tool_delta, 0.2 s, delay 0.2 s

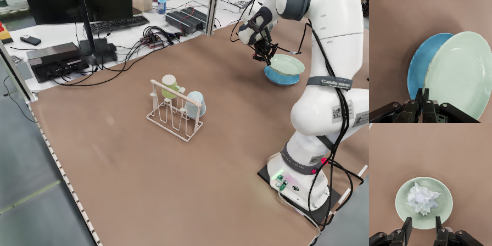R 1367 651 1727, -12 99 2, -18 -1 -98, 40. L 514 677 1084, 57 82 -5, 81 -57 -8, 5. Camera 762, 5 74 67, 100 -7 0

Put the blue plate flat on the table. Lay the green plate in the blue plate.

R499502503500500500501 L500500500500500500495
